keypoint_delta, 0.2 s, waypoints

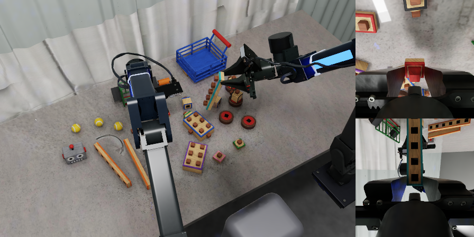R 134 775 713, -95 32 2, 0 5 -100, 31. L -55 959 729, 36 92 17, -32 -5 95, 31. Camera 1037, 0 81 59, 100 1 0

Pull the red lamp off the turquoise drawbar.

R505498504504508476503504538 L502519500495510452474505510
